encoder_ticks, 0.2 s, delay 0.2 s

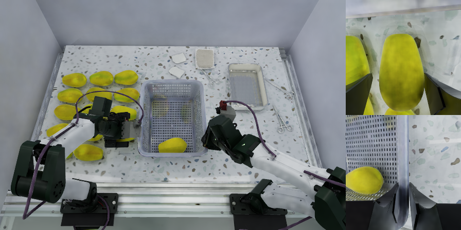R joints 44 63 33 -19 15 44, 221 -119 96, 65 26 -71, 2 -94 -33, 14. L joints -11 80 39 -28 22 80, 268 219 40, 26 -43 -86, -95 1 -30, 78. Camera -159 7 962, 49 0 -87, 1 -100 0
2548,2760,2428,1832,2222,2544,14,1922,2957,2487,1726,2294,2955,78

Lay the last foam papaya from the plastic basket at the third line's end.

2548,2760,2428,1832,2222,2544,0,1914,2914,2638,1475,2325,2924,78
